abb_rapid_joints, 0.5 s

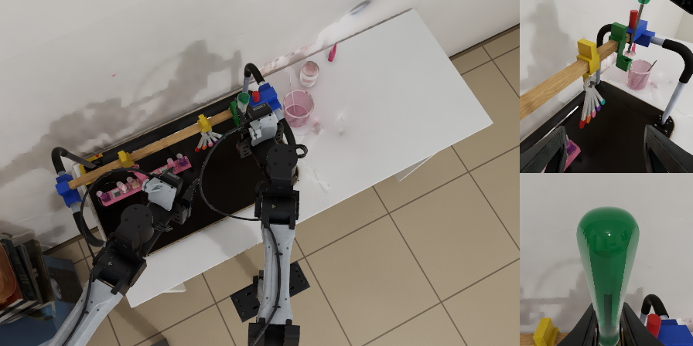R joints -30 65 60 0 -30 -1, 366 -364 379, 100 0 -7, 0 -100 -2, 19. L joints -55 97 85 -8 -2 -1, 309 -181 307, 57 -75 -34, -80 -60 0, 60. Camera 15 -224 1249, 23 -12 -97, -45 -89 0
T_ROB_R: MoveAbsJ [-29.9,64.7,60.3,-0.3,-29.9,-0.9], vmax, fine, tool0;
T_ROB_R: g_MoveTo 18.8;
T_ROB_L: MoveAbsJ [-54.9,96.5,84.8,-7.9,-1.8,-1.0], vmax, fine, tool0;
T_ROB_L: g_MoveTo 59.8;

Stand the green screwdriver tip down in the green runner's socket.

T_ROB_R: MoveAbsJ [-29.8,65.4,59.1,0.1,-29.7,-0.6], vmax, fine, tool0;
T_ROB_R: g_MoveTo 0.0;
T_ROB_L: g_MoveTo 60.4;
